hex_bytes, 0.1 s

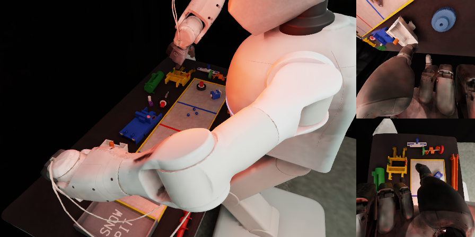R 36 564 1023, 25 52 82, 85 -53 8, 47, tips -57 -65 199, -56 -124 200, -28 -77 96, -8 -81 90, 9 -89 81. L -325 649 462, 5 93 37, -100 1 10, 33, tips -53 73 196, -53 115 196, -29 79 95, -10 81 92, 9 88 82. Camera 765, 0 68 73, 100 0 0

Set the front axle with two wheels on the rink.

8008008008008008008018008008008008008008008008008008008008008008007F18017DF800800800B21800800800800800800800800800800800800800800800
